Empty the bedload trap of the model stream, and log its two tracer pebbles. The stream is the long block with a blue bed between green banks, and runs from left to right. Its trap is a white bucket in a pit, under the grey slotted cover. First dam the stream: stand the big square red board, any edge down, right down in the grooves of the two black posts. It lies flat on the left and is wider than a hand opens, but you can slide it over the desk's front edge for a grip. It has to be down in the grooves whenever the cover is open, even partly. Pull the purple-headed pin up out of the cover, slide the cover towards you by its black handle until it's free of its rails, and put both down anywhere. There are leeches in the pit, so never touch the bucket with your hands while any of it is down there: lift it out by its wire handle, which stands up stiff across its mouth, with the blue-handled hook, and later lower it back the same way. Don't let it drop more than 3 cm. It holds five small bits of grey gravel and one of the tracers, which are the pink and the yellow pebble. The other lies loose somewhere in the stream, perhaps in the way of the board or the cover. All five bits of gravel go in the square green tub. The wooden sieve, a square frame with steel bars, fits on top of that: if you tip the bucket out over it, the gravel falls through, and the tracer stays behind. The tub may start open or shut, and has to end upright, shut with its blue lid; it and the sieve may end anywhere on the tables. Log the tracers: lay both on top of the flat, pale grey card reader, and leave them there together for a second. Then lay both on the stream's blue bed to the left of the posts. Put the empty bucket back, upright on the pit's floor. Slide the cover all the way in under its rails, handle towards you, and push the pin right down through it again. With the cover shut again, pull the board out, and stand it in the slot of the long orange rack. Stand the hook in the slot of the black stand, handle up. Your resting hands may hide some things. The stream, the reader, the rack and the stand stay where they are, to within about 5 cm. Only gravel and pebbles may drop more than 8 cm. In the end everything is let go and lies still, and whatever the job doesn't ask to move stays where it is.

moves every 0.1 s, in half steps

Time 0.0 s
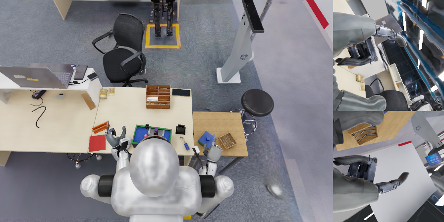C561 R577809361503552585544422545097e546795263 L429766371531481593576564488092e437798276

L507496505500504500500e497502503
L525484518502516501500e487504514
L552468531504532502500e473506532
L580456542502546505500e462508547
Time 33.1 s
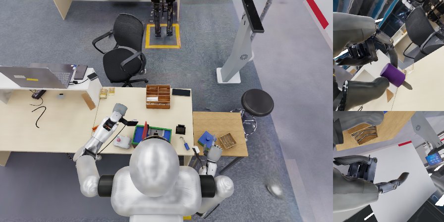C561 R577809361503552585544422545097e546795263 L421804412462588529464515408024e386774323

L317610505490474513490e466506463
L323602486489476515490e467504466
L338588471489482515490e472502470
L364568467492486514490e475502472
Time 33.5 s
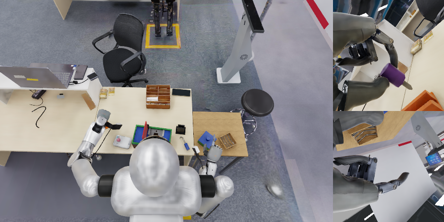C561 R577809361503552585544422545097e546795263 L387823409450585517476506403024e380775317

L396550468493490510490e483500479
L440530478496494505490e490500487
L474514489e496500494
L495504496
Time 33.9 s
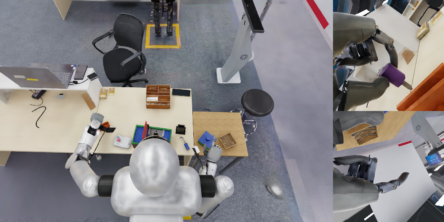C561 R577809361503552585544422545097e546795263 L376828406446583514480503402024e378775315

hold
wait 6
L500512500
L500524500
L503522499
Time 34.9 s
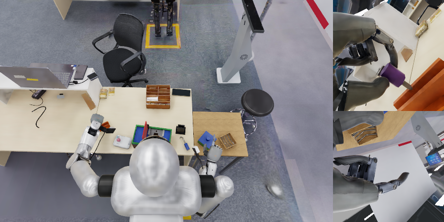C561 R577809361503552585544422545097e546795263 L375831405446583513480503402024e379775315

L504522500
L502526501
L504522502e504494511
L503514503e501492512
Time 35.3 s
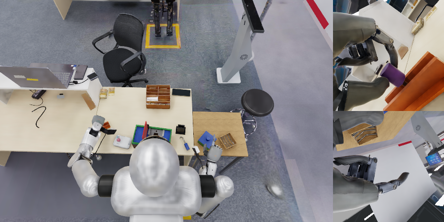C561 R577809361503552585544422545097e546795263 L376836405446583513480503402024e381776316

L498512504
L501508503500500500521
L505502502500502500521
L504500502500502500514
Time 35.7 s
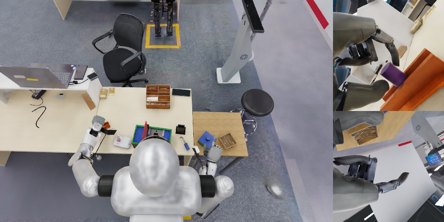C561 R577809361503552585544422545097e546795263 L376838405446583513480502402033e381776317

hold
hold
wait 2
L508460497503502499500
L512422492503506497500
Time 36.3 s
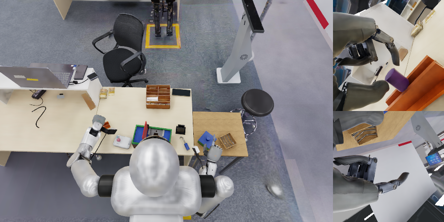C561 R577809361503552585544422545097e546795263 L378832405447584515478503402034e378775315

L528422471506514492500
L550440450507524484500
L557450440506526481500
L556450442508526482500
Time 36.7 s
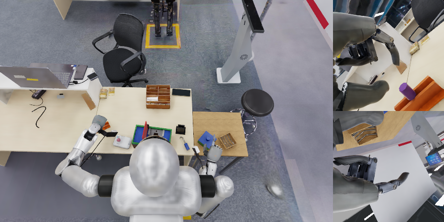C561 R577809361503552585544422545097e546795263 L389818396461588528463513408034e368771304

L559448441508528482500
L559450441507526484500
L530472465504514491500
L506496487
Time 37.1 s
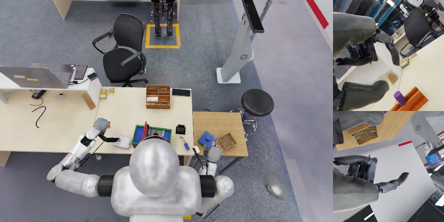C561 R577809361503552585544422545097e546795263 L398810388474589536452521415034e362767297

hold
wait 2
R500498504500498500500e506502501
R501496518498492504500e523506503
R501492538496486505500e544512508
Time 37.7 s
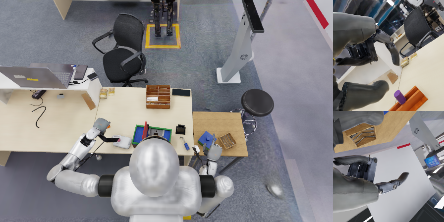C561 R576809363499553585544424548097e550796264 L398810387474590536452521415034e362767297

R501486553492480503500e567516516
R497486562486474503500e585516520
R492492564479470497500e602512525
R490502559471468492500e613506530
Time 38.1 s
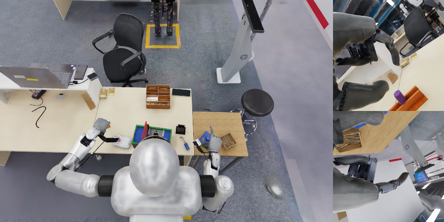C561 R574809374483562577537432563097e563799267 L398810387474590536452521415034e362767297

R490514548463468484500e621496533
R494524534460470476500e623484534
R505536518456474470500e620474535
R521544503455480463500e614464535
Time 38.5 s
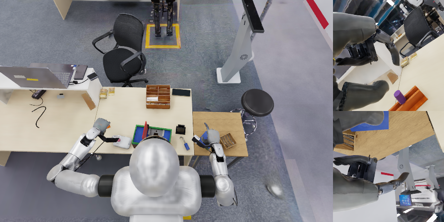C561 R571817380481587545511456589097e589795274 L398810387474590536452521415034e362767297

R535548489457484459500e603458530
R546544481461488459500e589456526
R551534479468492464500e572458521
R547522481478496471500e553466514
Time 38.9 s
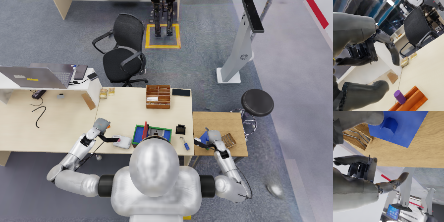C561 R579827376502598518495482598097e605788278 L398810387474590536452521415034e362767297

R533510488486498481500e531478509
R515502496494498493500e514490504
hold
hold
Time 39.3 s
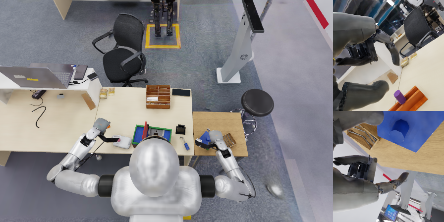C561 R582828375508599514494486599097e608785279 L398810387474590536452521415034e362767297

hold
hold
R499502502500500500478
R499506502500500500478
R498506499500500500477
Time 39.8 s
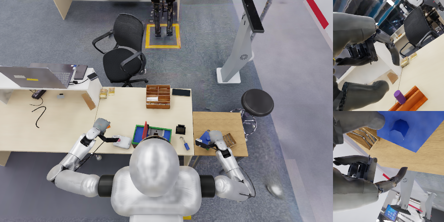C561 R582828375508599514494486599071e608786280 L398810387474590536452521415034e362767297

R498508499500500500485
R500508500500500500479
R498508499500500500484
R498504499
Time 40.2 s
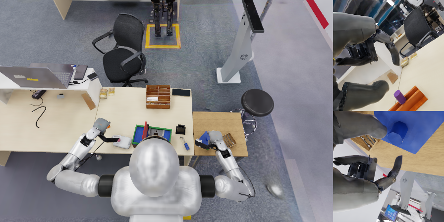C561 R582829375508599514494486599043e608786280 L398810387474590536452521415034e362767297

hold
R500514500
R500526500
R498518499
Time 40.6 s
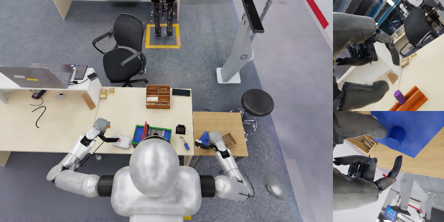C561 R582832375508599514494486599043e607786280 L398810387474590536452521415034e362767297

R498518499
R499524502
R498518499
R497506501500500500460
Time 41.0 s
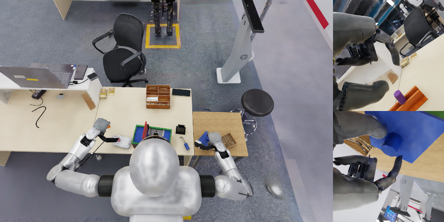C561 R582836375508599514494486599034e606787280 L398810387474590536452521415034e362767297

R499500502500500500460
R500502500500500500479
R498502499500500500479
R498502499500500500479
R504474502
R507446505501502498490
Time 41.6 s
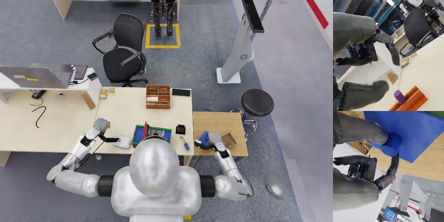C561 R582832375507599514494487599025e606787280 L398810387474590536452521415035e362767297

R526440525506508496490
R539452537508514497490
R527470527507510499490
R508488512
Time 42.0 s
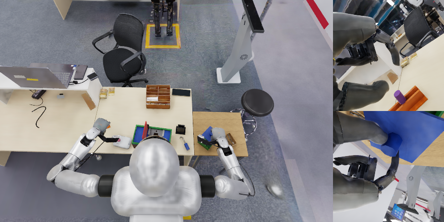C561 R587825380510598517500483599025e608786282 L398810387474590536452521415035e362767297

R501498503
R501496503
R501496503
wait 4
R506502507500502500490e498500504
R520508520500508500490e494504515
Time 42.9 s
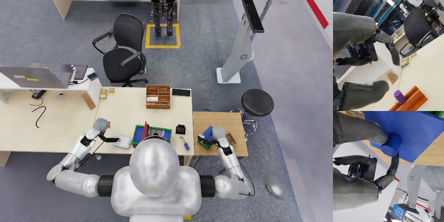C561 R588825381510598517501483599025e607786283 L398810387474590536452521415035e362767297

R537518536502516501490e485508529
R550524550502522501490e480510541
R559528561502528501490e474508554
R561528566502530501490e470506563
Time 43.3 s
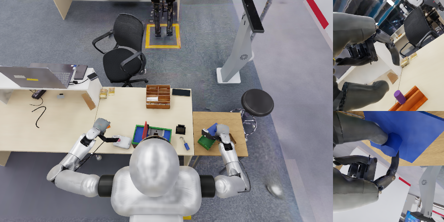C561 R600831391513598516518482597025e604787291 L398810387474590536452521415035e362767297

R557530564501530503490e468502569
R548528560500528504490e467498571
R538524552500526504490e468492569
R528520545498522504490e470490563
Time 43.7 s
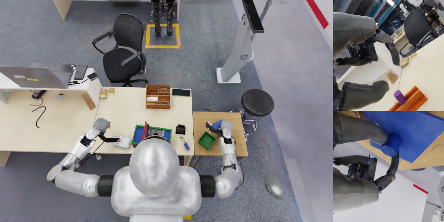C561 R610837401513598512537483591025e598786304 L398810387474590536452521415035e362767297

R520516535498518504490e472488553
R510508526499512502490e478490541
R504504517500508500490e487492525
R499502508e494496513
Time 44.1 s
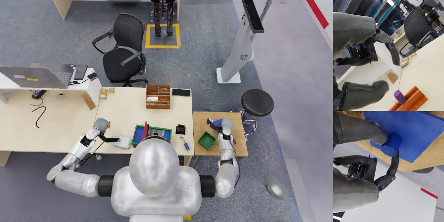C561 R613839406513598511544484588025e594785312 L398810387474590536452521415035e362767297

hold
hold
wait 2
R500508500
R500514500
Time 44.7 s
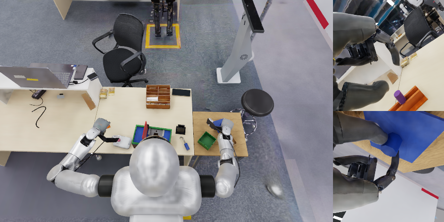C561 R613840406513598511545484588025e594784312 L398810387474590536452521415035e362767297

R497516501
R497514501
R497514501
R497516501
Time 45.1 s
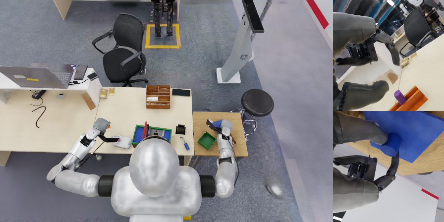C561 R613844406513598511545484588025e592784314 L398810387474590536452521415035e362767297

R497510503
R497502503500498500521
R497498501500498500521
R500500500500500500514
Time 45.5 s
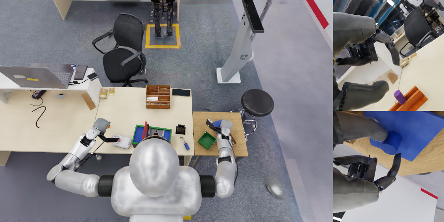C561 R613844406513598511545484588035e591783316 L398810387474590536452521415035e362767297

hold
R502502496
hold
hold
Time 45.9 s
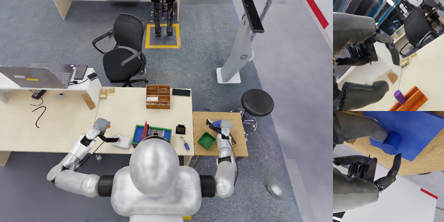C561 R612844406513598511545484588036e592784315 L398810387474590536452521415035e362767297

R501474498
R501446498
R503462497500498500483
R504492495500500500483
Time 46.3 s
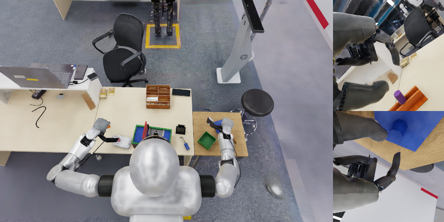C561 R613837406513599511545484588032e595784311 L398810387474590536452521415035e362767297

R501502498500500500494
hold
hold
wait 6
R504500495501498498500e507500494
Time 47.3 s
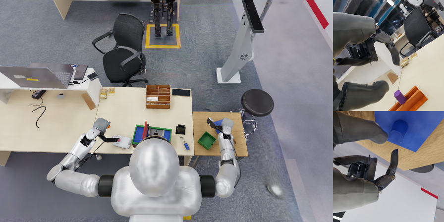C561 R613837406513598511544484588023e596784310 L398810387474590536452521415035e362767297

R520498485504488495500e524498480
R541496466507478490500e545494461
R557496444509468484500e566486444
R560496424508456482500e578476432
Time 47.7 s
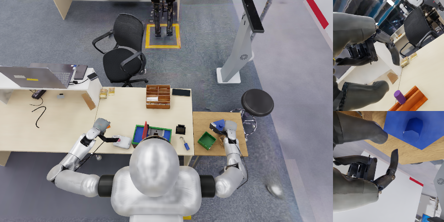C561 R618836399516596522524475594023e604782303 L398810387474590536452521415035e362767297

R559496406503448479500e585462426
R548494390497444477500e585450426
R539494382493442477500e578440432
R529494379488442482500e567436442
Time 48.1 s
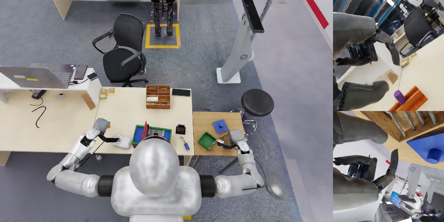C561 R623834378517594529479475594023e619773289 L398810387474590536452521415035e362767297

R522494390487450485500e553438453
R517494411490462489500e540448467
R512496442492478492500e523466482
R510498476495492496500e510484493
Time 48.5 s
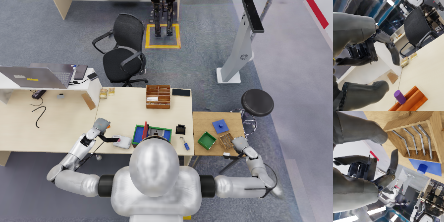C561 R625833363516595527456483588023e627765283 L398810387474590536452521415035e362767297

R505500493
hold
R504498502
R504498502
R504498502
hold
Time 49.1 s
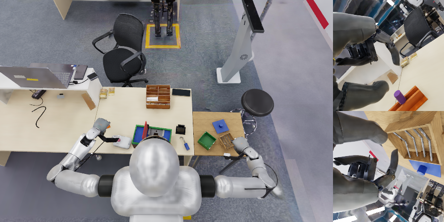C561 R625833363516595526455483588023e627765283 L398810387474590536452521415035e362767297

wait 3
R500512504
R499522506
R495526507
R495526507
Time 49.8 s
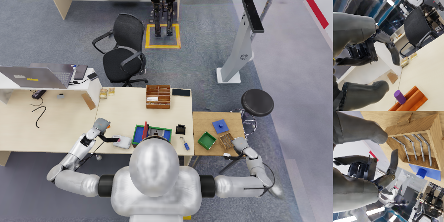C561 R626837363516595526455484588023e625768285 L398810387474590536452521415035e362767297

R496528505
R495522502
R495524502
R496528500
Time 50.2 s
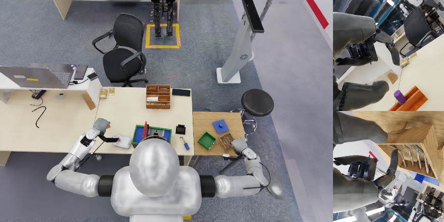C561 R626842363516595526455483588023e622771288 L398810387474590536452521415035e362767297

R495522502
R495510502500500500478
R495504502500500500478
R497502501
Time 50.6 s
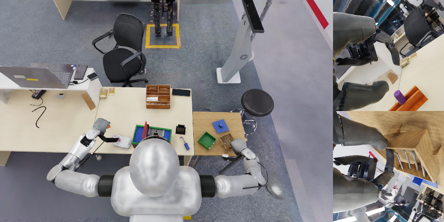C561 R626844364516595526455483588002e620773289 L398810387474590536452521415035e362767297

hold
hold
R492466499500498500500
R487430501500494500500
R479416497502482496500
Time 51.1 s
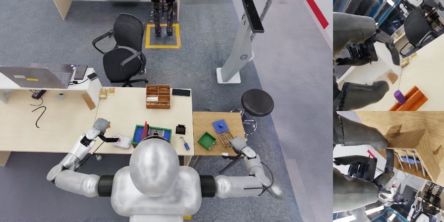C561 R622835365514595528452482586002e625768286 L398810387474590536452521415035e362767297

R464420497501474492500
R478454499501484494500
R501484498
R503500497
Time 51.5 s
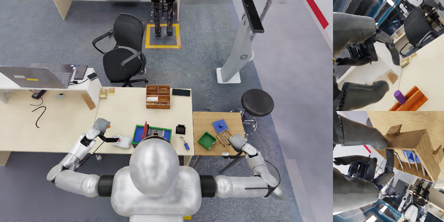C561 R618827364515594529444483581002e629761284 L398810387474590536452521415035e362767297

hold
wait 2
R488502503500498500500e498502504
R454506510501488503500e495506515
R414510517500476504500e491510531
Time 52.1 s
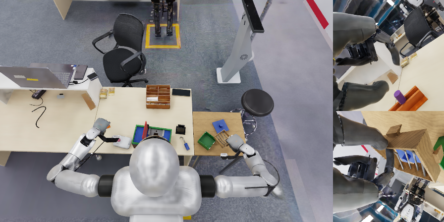C561 R612829364512595529439485578002e628761286 L398810387474590536452521415035e362767297

R389504524502470505500e488512543
R388496527504468506500e486510546
R404492524507472505500e488506543
R437488518505480502500e492502529
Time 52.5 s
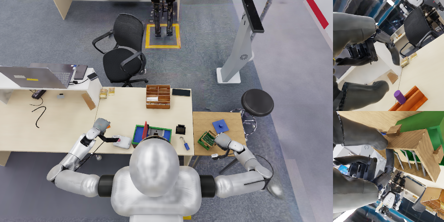C561 R592831367504595531425482563002e626763293 L398810387474590536452521415035e362767297

R474488515504492502500e496500514
R492494508
hold
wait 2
R499510502
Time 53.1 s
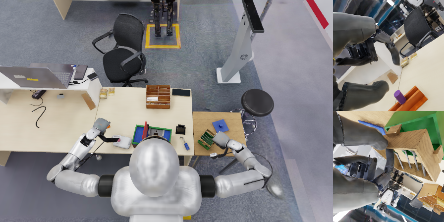C561 R590830368503595532424481562002e625763295 L398810387474590536452521415035e362767297

R500524500
R498522499
R496518498
R496520498
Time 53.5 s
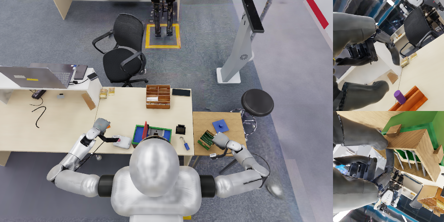C561 R590834368502595532424481562002e624766295 L398810387474590536452521415035e362767297

R497514497502500501526
R497506497502500501526
R501504498500500500514
hold
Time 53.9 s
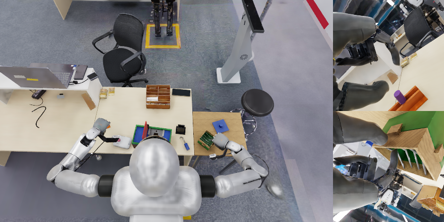C561 R590835368502594533424480562021e623766295 L398810387474590536452521415035e362767297

hold
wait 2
R486462498500498500505
R472424499498496499505
R451420498501492498512
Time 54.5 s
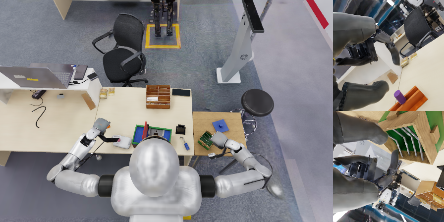C561 R585826367501595532422481560026e626762294 L398810387474590536452521415035e362767297

R428430499502490496511
R414436497502488496514
R412436496502486496511
R411436498502486496514
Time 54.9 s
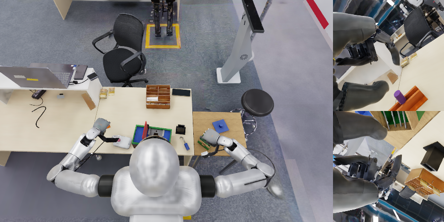C561 R567814366501595531417483553041e627759296 L398810387474590536452521415035e362767297

R409434499503486499511
R407434498503486499514
R407434498503488499511
R443458501504492502506
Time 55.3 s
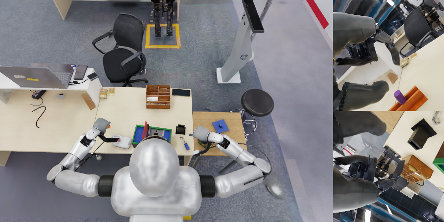C561 R550802365500595532412484546055e625760302 L398810387474590536452521415035e362767297

R479484504
hold
hold
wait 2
R495504502e496504505
